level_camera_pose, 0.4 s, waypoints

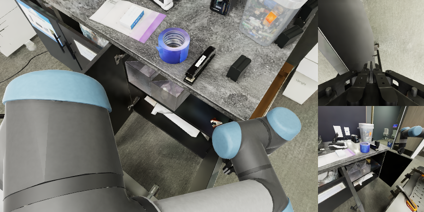R 224 768 142, -21 96 -19, 68 0 -73, 1. Camera 713, 0 90 43, 100 0 0
R556692286479596481568500427001

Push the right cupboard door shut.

R552691288479596481568500427000
